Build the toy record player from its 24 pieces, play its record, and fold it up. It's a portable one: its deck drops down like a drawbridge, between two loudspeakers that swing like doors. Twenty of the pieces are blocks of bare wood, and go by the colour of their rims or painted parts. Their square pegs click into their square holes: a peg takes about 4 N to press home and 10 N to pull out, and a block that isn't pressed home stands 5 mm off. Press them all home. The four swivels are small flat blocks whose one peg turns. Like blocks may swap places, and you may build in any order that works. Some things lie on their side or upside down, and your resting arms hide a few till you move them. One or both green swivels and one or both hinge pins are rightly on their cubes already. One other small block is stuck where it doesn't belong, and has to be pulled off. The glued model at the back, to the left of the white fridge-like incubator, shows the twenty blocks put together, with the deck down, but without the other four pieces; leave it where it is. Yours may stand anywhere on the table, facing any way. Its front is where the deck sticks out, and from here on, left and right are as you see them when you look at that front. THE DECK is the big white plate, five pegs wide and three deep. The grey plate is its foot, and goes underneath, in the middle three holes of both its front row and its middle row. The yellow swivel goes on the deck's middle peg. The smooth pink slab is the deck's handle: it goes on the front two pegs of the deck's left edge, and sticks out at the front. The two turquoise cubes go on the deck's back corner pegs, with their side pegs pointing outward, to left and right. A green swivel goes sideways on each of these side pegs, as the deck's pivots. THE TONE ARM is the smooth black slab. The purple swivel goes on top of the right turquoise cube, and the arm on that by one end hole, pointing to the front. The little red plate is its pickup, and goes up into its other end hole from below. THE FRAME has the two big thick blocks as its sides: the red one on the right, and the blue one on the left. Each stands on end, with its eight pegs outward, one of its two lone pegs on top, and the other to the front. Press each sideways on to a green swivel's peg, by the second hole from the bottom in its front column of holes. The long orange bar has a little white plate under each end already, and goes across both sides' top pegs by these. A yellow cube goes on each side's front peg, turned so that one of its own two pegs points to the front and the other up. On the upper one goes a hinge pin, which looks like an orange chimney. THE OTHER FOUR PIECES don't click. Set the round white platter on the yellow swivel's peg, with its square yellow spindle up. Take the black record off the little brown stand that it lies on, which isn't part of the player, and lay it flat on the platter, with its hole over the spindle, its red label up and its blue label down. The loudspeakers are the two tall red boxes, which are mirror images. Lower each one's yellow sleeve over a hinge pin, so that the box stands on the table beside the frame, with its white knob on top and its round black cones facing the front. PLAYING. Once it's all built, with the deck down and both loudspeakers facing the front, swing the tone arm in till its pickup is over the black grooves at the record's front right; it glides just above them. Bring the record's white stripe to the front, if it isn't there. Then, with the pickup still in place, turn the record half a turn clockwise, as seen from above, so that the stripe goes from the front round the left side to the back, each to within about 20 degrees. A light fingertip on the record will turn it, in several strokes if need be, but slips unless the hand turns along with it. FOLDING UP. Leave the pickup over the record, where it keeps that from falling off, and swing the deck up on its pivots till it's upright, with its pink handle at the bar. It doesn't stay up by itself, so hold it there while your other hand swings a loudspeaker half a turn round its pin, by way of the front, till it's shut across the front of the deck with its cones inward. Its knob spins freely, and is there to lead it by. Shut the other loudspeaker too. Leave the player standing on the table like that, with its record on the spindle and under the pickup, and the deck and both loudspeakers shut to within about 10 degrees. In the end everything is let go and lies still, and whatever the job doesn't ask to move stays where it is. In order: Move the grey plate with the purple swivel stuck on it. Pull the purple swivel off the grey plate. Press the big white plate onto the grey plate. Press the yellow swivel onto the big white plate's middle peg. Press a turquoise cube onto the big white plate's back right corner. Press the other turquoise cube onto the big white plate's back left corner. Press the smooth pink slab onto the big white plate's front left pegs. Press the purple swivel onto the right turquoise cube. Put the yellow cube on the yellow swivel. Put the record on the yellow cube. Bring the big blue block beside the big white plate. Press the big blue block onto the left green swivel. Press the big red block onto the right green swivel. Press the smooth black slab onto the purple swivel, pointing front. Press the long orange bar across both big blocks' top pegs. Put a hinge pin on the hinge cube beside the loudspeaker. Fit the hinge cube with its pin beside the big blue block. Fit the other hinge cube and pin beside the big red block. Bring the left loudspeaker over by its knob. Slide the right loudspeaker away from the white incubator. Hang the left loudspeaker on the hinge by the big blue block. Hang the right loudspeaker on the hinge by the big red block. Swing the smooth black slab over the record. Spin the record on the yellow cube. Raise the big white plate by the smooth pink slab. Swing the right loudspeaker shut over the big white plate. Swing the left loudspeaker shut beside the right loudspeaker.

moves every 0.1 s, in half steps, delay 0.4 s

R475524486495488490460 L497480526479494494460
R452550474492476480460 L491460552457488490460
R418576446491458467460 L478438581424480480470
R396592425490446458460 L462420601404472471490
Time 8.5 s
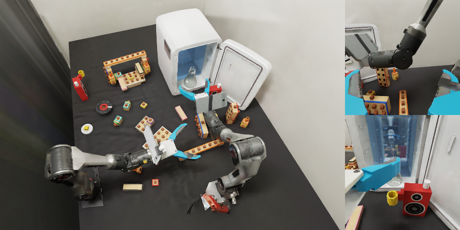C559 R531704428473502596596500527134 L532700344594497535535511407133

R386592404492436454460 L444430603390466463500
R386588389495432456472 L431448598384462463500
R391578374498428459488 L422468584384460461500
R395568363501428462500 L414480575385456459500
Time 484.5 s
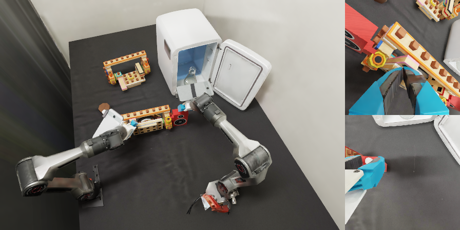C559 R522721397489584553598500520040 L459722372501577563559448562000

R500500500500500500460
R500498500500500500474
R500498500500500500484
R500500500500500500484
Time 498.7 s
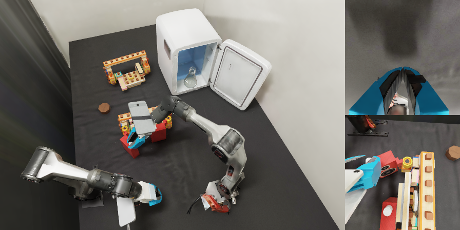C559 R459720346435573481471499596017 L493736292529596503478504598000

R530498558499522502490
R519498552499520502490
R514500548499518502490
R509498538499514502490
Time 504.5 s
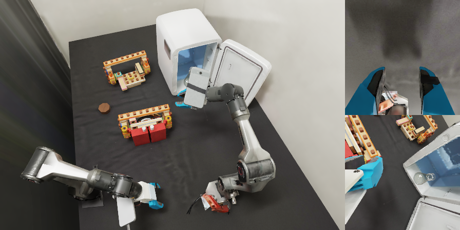C559 R516695393447570547528462588028 L493736292529596503478504598059

R505496515
R504496512
R502498507
hold
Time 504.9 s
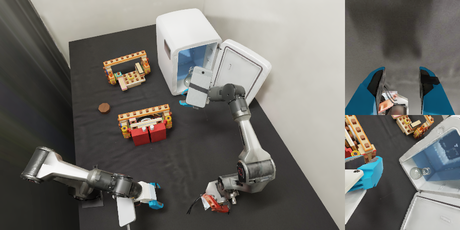C559 R517695394449571549528460587028 L493736292529596503478504598059

hold
hold
hold
hold
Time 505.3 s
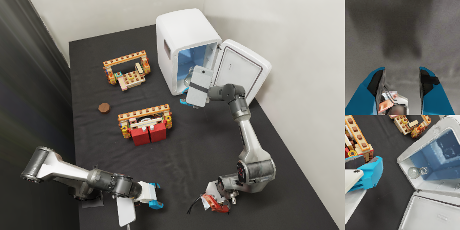C559 R518695396449570551529459586028 L493736292529596503478504598059

hold
hold
hold
hold
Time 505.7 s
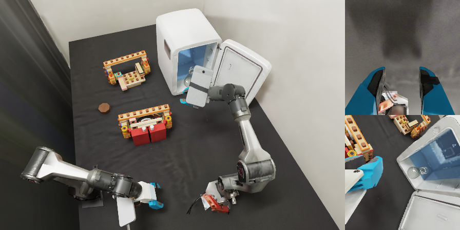C559 R518695396449570551529459586028 L493736292529596503478504598059

hold
hold
hold
hold
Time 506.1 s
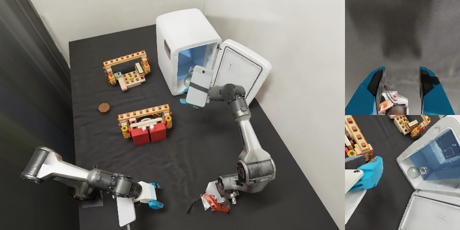C559 R518695396449570551529459586028 L493736292529596503478504598059

hold
hold
hold
hold
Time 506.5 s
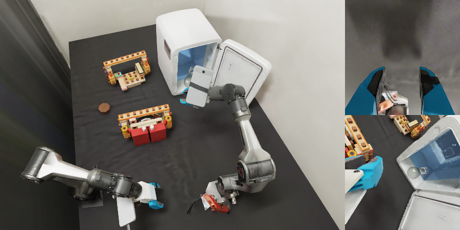C559 R518695396449570551529459586028 L493736292529596503478504598059

done
